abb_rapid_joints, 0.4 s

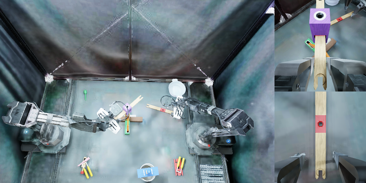R joints -53 -12 57 15 32 -47, 180 -294 34, 7 25 -97, 96 -27 0, 47. L joints -5 -6 19 39 55 -67, 69 61 216, 47 -46 -76, -71 -70 -2, 21. Camera -253 -18 1228, 43 -3 -90, 1 -100 3
T_ROB_R: MoveAbsJ [-52.6,-12.3,57.4,14.5,32.3,-47.3], vmax, fine, tool0;
T_ROB_R: g_MoveTo 46.8;
T_ROB_L: MoveAbsJ [-5.1,-5.7,19.0,39.5,54.6,-67.4], vmax, fine, tool0;
T_ROB_L: g_MoveTo 21.2;

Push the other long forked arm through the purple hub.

T_ROB_R: MoveAbsJ [-52.4,-10.0,58.0,15.7,29.6,-48.5], vmax, fine, tool0;
T_ROB_R: g_MoveTo 47.0;
T_ROB_L: g_MoveTo 0.0;
